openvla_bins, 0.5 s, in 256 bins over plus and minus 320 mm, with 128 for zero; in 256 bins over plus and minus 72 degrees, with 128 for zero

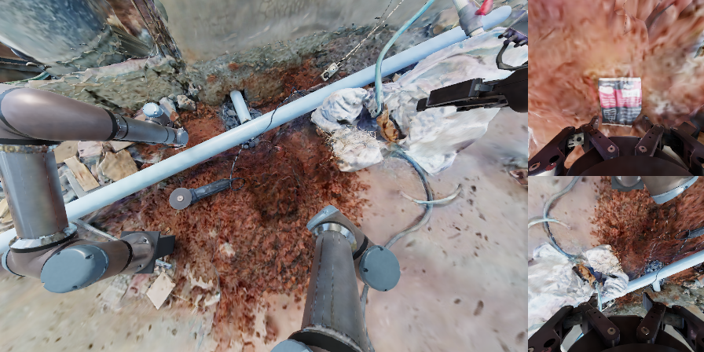R 386 -155 327, -2 -20 98, -100 -1 -2, 88. L -588 -271 1025, -13 16 98, -96 21 -16, 88. Camera 1029, 0 -27 -96

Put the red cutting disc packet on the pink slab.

128 128 128 128 128 128 255 128 128 130 128 128 128 139
